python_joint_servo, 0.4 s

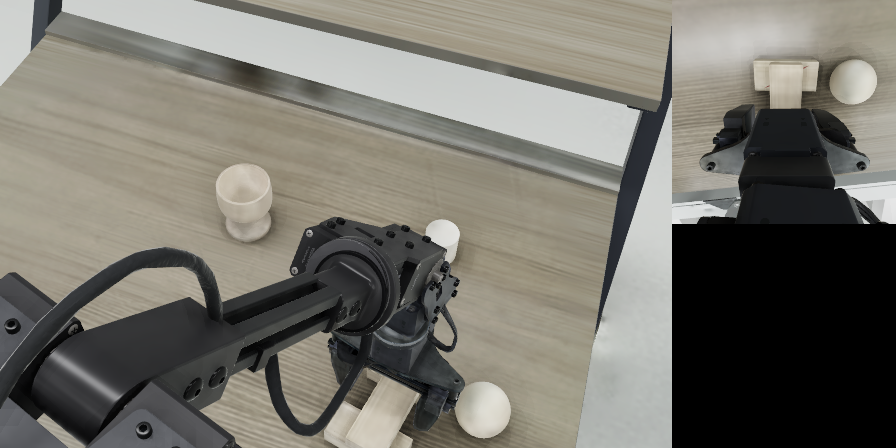R joints -14 1 37 -1 53 -6, 239 -58 44, -3 0 -100, -12 -99 0, 56. Camera -20 -124 593, 56 23 -80, 38 -92 0
arm.servo_j([-0.247, 0.017, 0.654, -0.019, 0.918, -0.109])
arm.gripper.move(0.056)

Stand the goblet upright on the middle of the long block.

arm.servo_j([-0.028, 0.050, 0.490, -0.018, 1.030, -0.123])
